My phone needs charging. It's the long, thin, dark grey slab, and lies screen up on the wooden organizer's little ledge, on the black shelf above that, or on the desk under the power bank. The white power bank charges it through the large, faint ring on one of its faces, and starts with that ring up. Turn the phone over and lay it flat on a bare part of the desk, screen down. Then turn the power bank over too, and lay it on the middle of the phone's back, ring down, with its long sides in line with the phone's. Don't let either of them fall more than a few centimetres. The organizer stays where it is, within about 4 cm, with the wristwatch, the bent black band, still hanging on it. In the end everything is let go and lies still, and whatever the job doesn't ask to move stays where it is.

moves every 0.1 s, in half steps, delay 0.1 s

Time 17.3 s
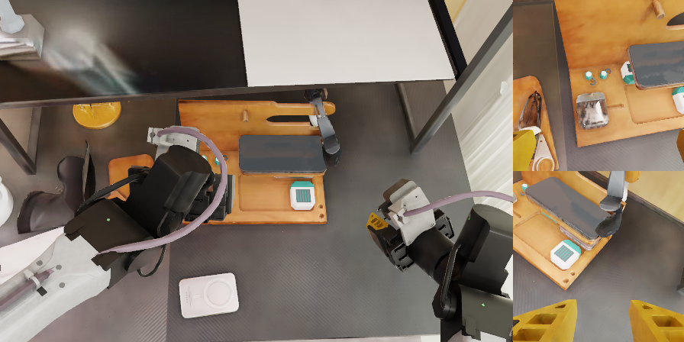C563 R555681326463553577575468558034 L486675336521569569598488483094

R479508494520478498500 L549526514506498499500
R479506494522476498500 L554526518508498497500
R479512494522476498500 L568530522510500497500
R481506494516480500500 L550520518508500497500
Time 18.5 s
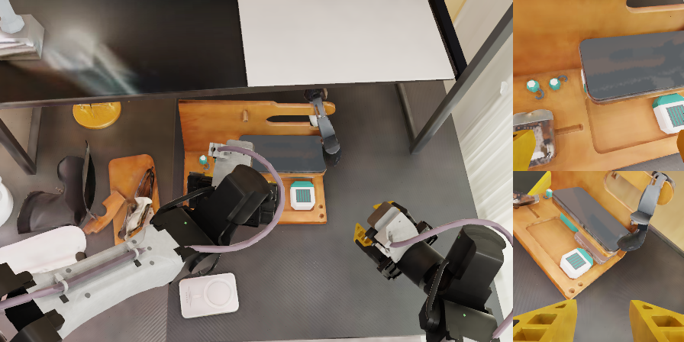C563 R551687324451541577563456564034 L505691342524564573597488478094

R496494500504496500500 L522486523507498495500
R496492500504496502500 L521488525507500493500
R496494500 L519486524507500493500
R498496500 L516484520507500495500
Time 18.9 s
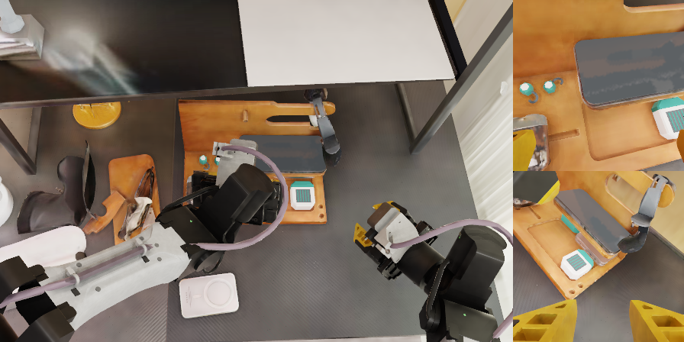C563 R550687324450540577563455564034 L506693344524564573597488478094

L516482516507500495500
L517478514507500495500
L515480514504500496500
L513480513
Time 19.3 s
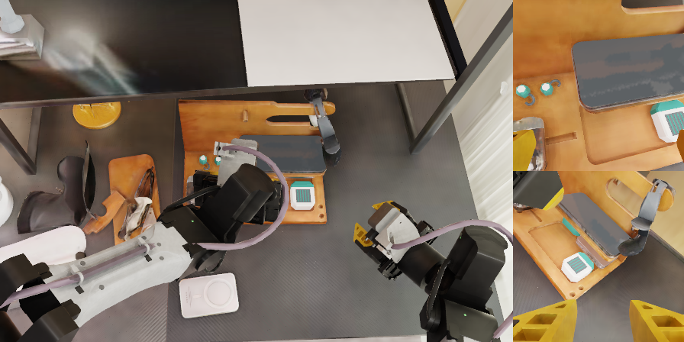C563 R550686324449539577562455564034 L507693344525563573597487478094

L513480513504500496500
L509484509
L506492505
L502494504
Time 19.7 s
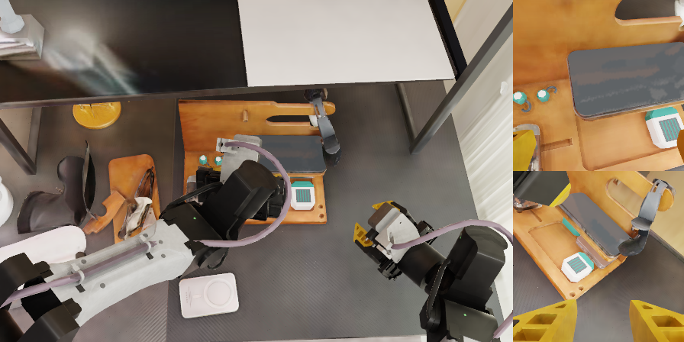C563 R550686324449539577562455564034 L508691346526562574597486478094

L500496502
hold
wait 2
L503502506
L505506513
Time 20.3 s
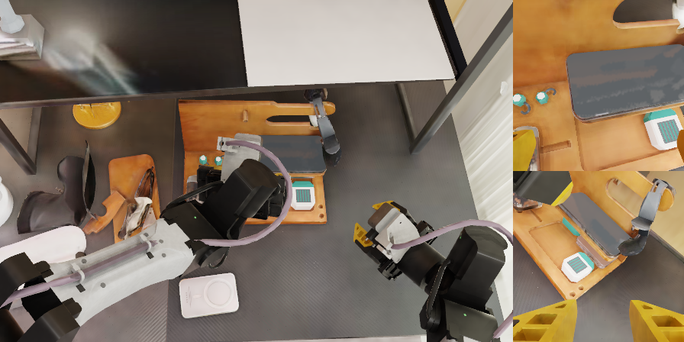C563 R550686324449539577562455564034 L509691346526562574597486478094

L511514527500496500500
L514518536
L509514531
L503512528
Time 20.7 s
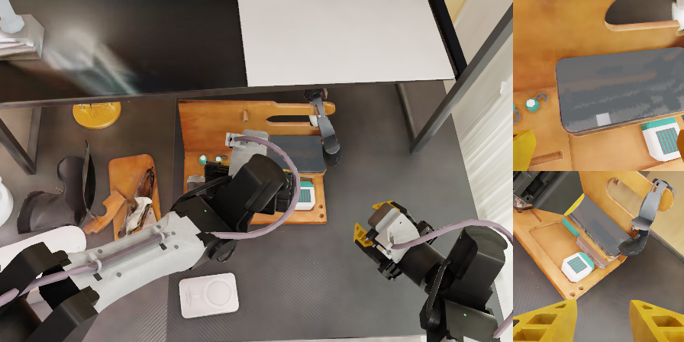C563 R550686324449539577562455564034 L511693349525562574597487478094

L501510528502496498500
L503512528
L500514522
L498508516
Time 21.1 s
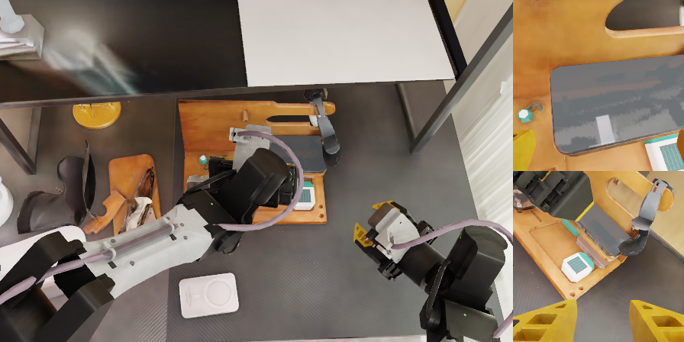C563 R550686324449539577562455564034 L513695353525562575597487479094

L498506514
L498508514
L498514516
L496516514
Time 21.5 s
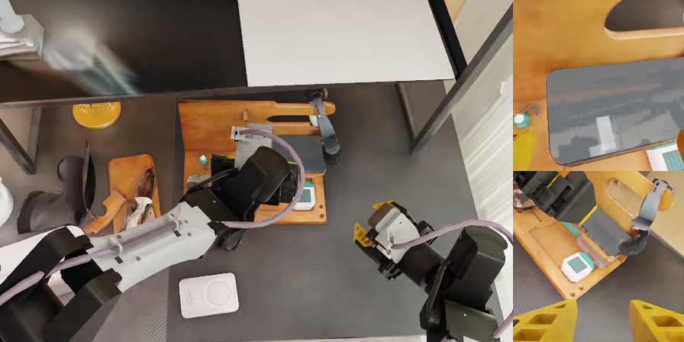C563 R550686324449539577562455564034 L513696354524561575597487479094

L497512512
L495506508
L497502508
L495502506
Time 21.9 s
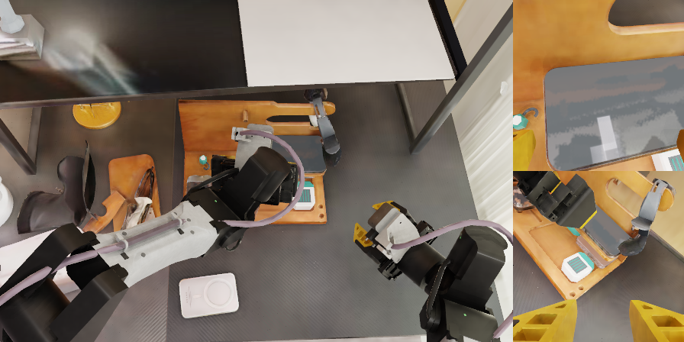C563 R550686324449539577562455564034 L513698355524561575597487480094

L495502506
L495502506
L496502504
hold
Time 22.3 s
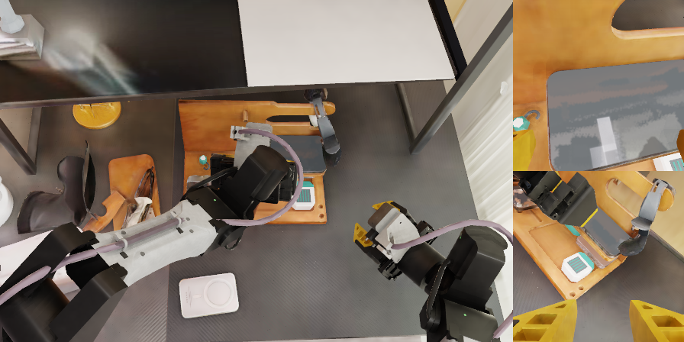C563 R550686324449539577562455564034 L513698356524561576597487480094

hold
hold
L502504498
hold
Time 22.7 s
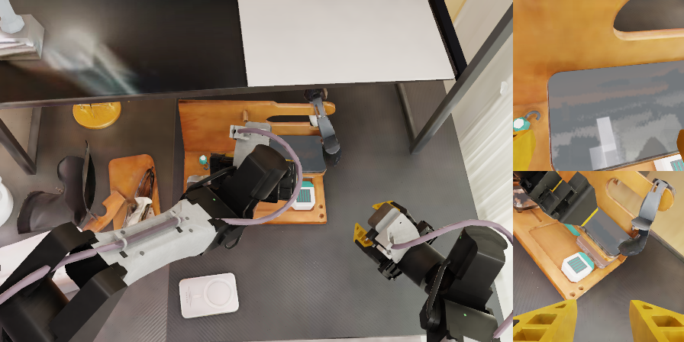C563 R550686324449539577562455564034 L513698356524561575597486480094

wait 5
L502502498
L504502496
L507504493
L509504493
L507504493
L504504496
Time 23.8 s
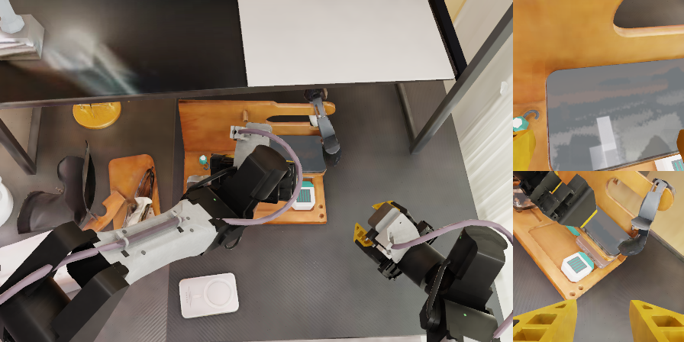C563 R550686324449539577562455564034 L513699356524561575597487480094

L504502496
L504500496
L504500496
L504498496
L504498496
L502498496
hold
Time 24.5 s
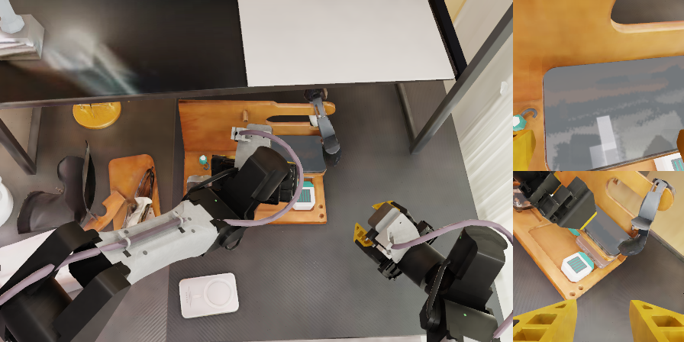C563 R550686324449539577562455564034 L514699355524562575597487480094

hold
hold
hold
hold
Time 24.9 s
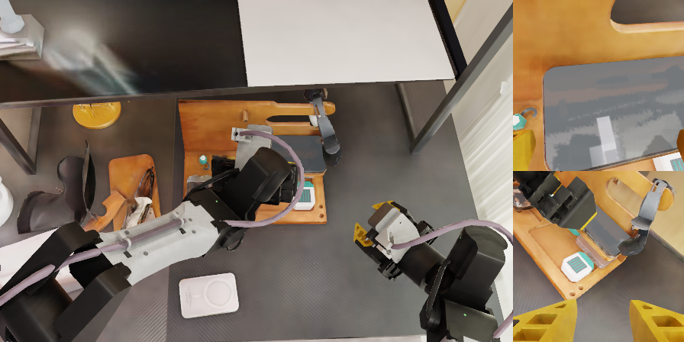C563 R550686324449539577562455564034 L514699355524561575597487481094

L500500500500502502500
hold
L502500498501506506500
L504500496503510510500
L509500493503512510500
L513500489503512510500
L518500486503512508500
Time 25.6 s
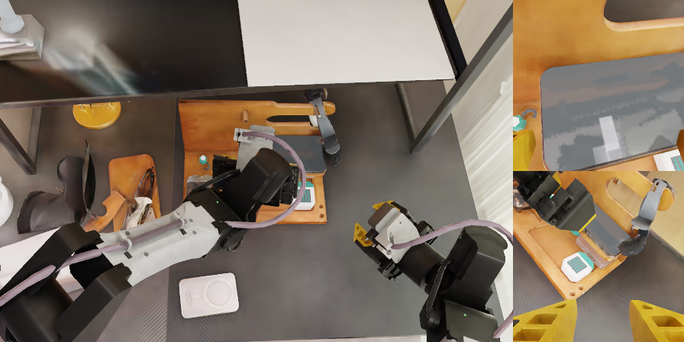C563 R550686324449539577562455564034 L514699355524561575597489478094

L522500482501512506500
L522500480502510504500
L525500479500510502500
L525500479500510502500
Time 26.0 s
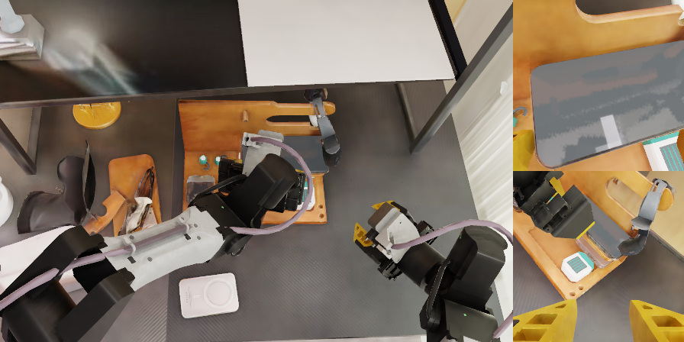C563 R550686324449539577562455564034 L517699352526561575596492474094

L522500480500510502500
L518500484500508502500
L518500484500508502500
L518500484500508502500
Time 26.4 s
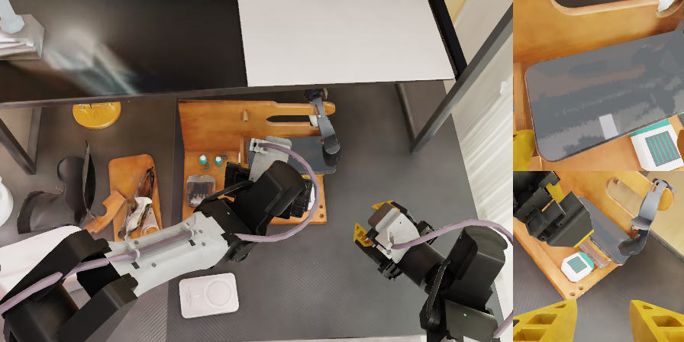C563 R550686324449539577562455564034 L520699350528561574595492471094

L518500484500508502500
L515500488500508502500
L513502489500508502500
L509500493500506502500
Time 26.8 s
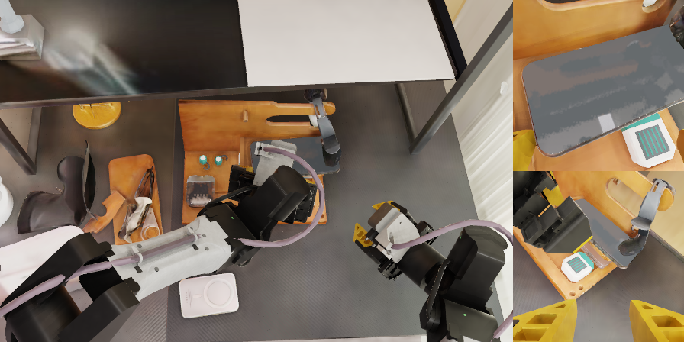C563 R550686324449539577562455564034 L522699348529561574595492470094

L509502493498506500500
L509502495498506500500
L507502495498506500500
L509500495498506500500
L507502495498506500500
L507500495
L507500495
L504500496
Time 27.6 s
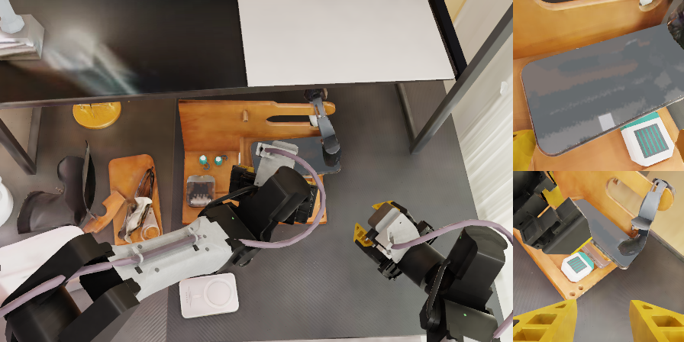C563 R550686324449539577562455564034 L522699348529561574595493469094

L504500496
L502500498
hold
hold
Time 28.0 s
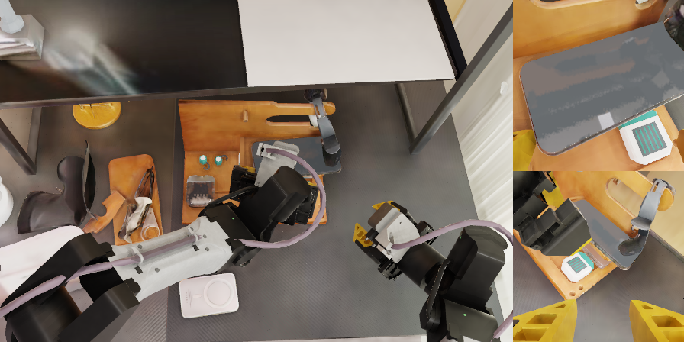C563 R550686324449539577562455564034 L522699348530561573594493467094

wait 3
L502498498
L504498496
L511498495
L517498492
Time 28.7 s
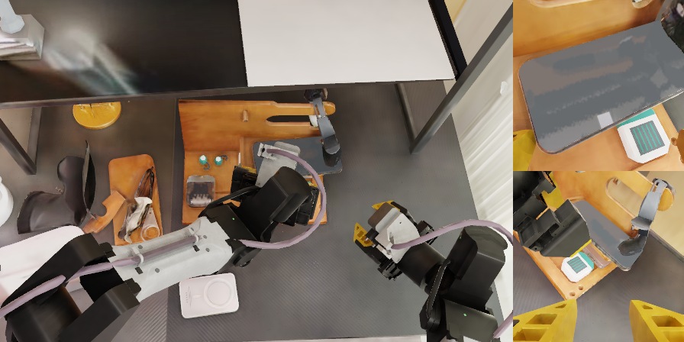C563 R550686324449539577562455564034 L523699347531562573594493467094

L517498494
L514500498
L502500500
L494500499
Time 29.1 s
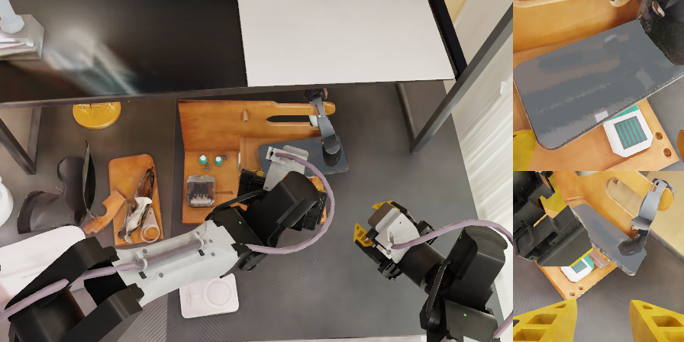C563 R550686324449539577562455564034 L526698345533562572593492464094

L477488489500494500500
L464476480500494500500
R498500500502500498500 L446458464502494500500
R496500502502500496500 L436438457504494498500
